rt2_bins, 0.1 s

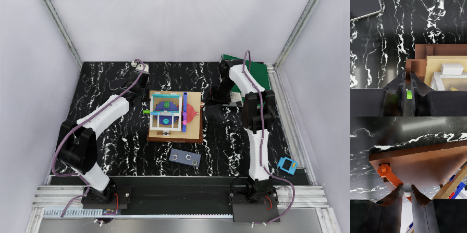R 416 -139 89, -16 28 -95, -98 4 18, 12. L 419 163 167, 76 -1 -64, -3 -100 -2, 8. Camera -178 10 968, 51 1 -86, 0 -100 -1

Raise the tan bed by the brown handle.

0 128 128 128 128 128 128 255 129 128 126 128 128 128 255
